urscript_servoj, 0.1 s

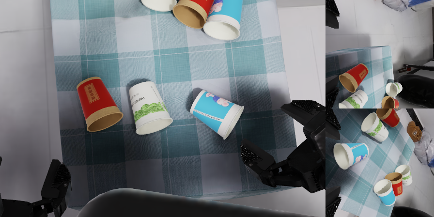R joints 41 -29 4 -136 -8 35 14, 284 -159 118, 61 44 -66, 57 -82 -1, 82. L joints 59 13 5 -143 10 25 -1, 257 231 156, 79 -11 -60, -14 -99 0, 82. Camera 148 23 928, 21 -2 -98, -9 -100 0
servoj([0.7193, -0.5074, 0.0664, -2.3716, -0.1355, 0.6097, 0.2500]) # right
rq_move(0) # right
servoj([1.0247, 0.2259, 0.0895, -2.4913, 0.1682, 0.4398, -0.0214]) # left
rq_move(0) # left

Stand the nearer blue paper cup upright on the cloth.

servoj([0.5464, -0.5948, 0.1791, -2.2562, -0.1047, 0.6181, 0.3601]) # right
